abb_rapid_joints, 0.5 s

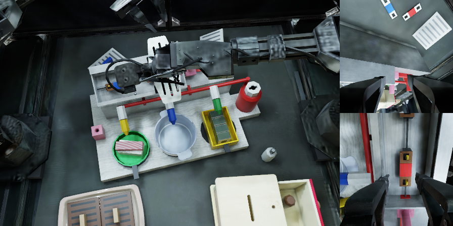R joints -5 21 -14 -22 68 -10, 113 38 177, 37 22 -90, 89 17 41, 34. L joints 43 21 -21 -29 79 -81, 250 31 225, -25 -44 -86, 61 -77 21, 32. Camera -283 18 805, 42 0 -91, -5 -100 -2
T_ROB_R: MoveAbsJ [-5.0,20.8,-14.2,-22.1,68.4,-10.3], vmax, fine, tool0;
T_ROB_R: g_MoveTo 34.0;
T_ROB_L: MoveAbsJ [42.7,21.3,-21.0,-28.7,79.4,-81.3], vmax, fine, tool0;
T_ROB_L: g_MoveTo 32.2;

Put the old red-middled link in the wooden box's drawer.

T_ROB_R: MoveAbsJ [-7.0,19.4,-13.1,-23.9,66.8,-9.8], vmax, fine, tool0;
T_ROB_L: g_MoveTo 32.6;
